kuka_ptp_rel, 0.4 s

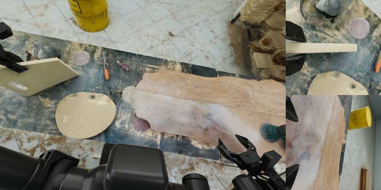R joints 22 -23 -71 -151 4 75 95, 268 -449 192, 77 30 -56, 36 -93 -1, 95. L joints 18 136 -22 -67 75 3 -72, 420 605 227, 14 -16 -98, -77 -64 0, 26. Camera 141 25 869, 36 -4 -93, 15 -98 10

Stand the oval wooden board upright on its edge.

L: PTP_REL {A1 0.05, A2 0.23, A3 0.22, A4 0.75, A5 0.24, A6 0.06, A7 -1.09}
L: GRIP(65.7)
